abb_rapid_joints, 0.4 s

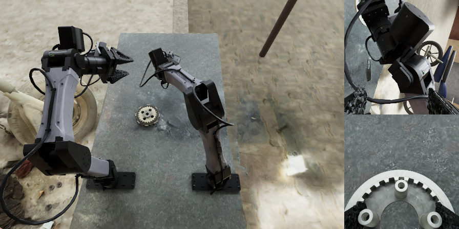R joints 29 124 99 -31 22 47, 504 -12 90, 63 -8 -77, -36 -91 -19, 67. L joints 6 83 93 -64 50 -45, 337 126 328, 45 -72 -53, 29 -44 85, 59. Camera -129 -41 842, 47 1 -88, 1 -100 0
T_ROB_R: MoveAbsJ [29.2,123.7,98.7,-31.2,21.9,47.3], vmax, fine, tool0;
T_ROB_R: g_MoveTo 67.1;
T_ROB_L: MoveAbsJ [5.9,82.8,93.1,-64.0,49.7,-44.7], vmax, fine, tool0;
T_ROB_L: g_MoveTo 58.8;

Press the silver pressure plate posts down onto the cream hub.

T_ROB_R: MoveAbsJ [23.6,116.7,100.0,-40.1,0.2,54.6], vmax, fine, tool0;
T_ROB_R: g_MoveTo 52.1;
T_ROB_L: g_MoveTo 58.0;
